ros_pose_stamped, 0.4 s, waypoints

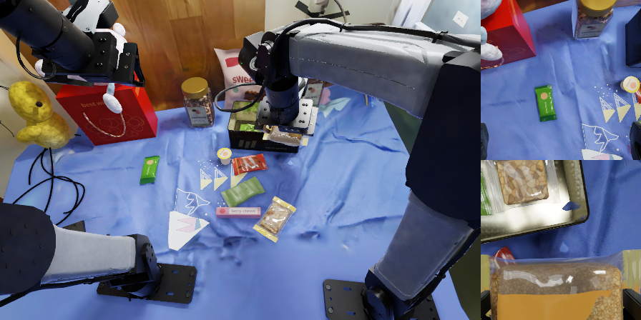R 323 -51 134, 29 -16 -94, -22 -97 9, 78. L 275 278 301, 50 1 -86, 0 -100 -1, 98. Camera -76 -2 542, 60 10 -79, 10 -99 -5
right_pose: {position: {x: 0.3230, y: -0.0513, z: 0.1339}, orientation: {x: 0.981, y: -0.102, z: 0.153, w: 0.064}}
right_gripper: {position: 0.0784}
left_pose: {position: {x: 0.2747, y: 0.2785, z: 0.3011}, orientation: {x: -0.965, y: 0.002, z: -0.261, w: 0.006}}
left_gripper: {position: 0.0982}

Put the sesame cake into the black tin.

right_pose: {position: {x: 0.4112, y: -0.0303, z: 0.1365}, orientation: {x: 0.989, y: -0.040, z: 0.126, w: 0.060}}
right_gripper: {position: 0.0387}
left_pose: {position: {x: 0.2748, y: 0.2785, z: 0.3012}, orientation: {x: -0.965, y: 0.001, z: -0.261, w: 0.006}}
